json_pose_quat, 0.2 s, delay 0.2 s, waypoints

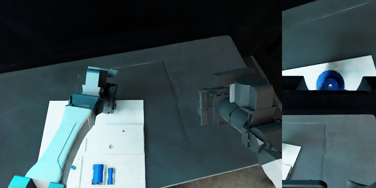R 335 -253 218, 72 0 -69, -1 -100 -1, 73. L 478 59 72, 51 -20 -84, -37 -93 0, 29. Camera 145 9 794, 44 -11 -89, -22 -98 1
{"right": {"position": [0.335, -0.253, 0.218], "rotation": [0.002, -0.919, 0.004, -0.394], "gripper": 0.073}, "left": {"position": [0.478, 0.059, 0.072], "rotation": [0.054, 0.941, -0.180, 0.282], "gripper": 0.029}}

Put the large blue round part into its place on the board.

{"right": {"rotation": [0.002, -0.919, 0.004, -0.393]}, "left": {"position": [0.471, 0.122, 0.092], "rotation": [0.040, 0.943, -0.120, 0.307], "gripper": 0.000}}
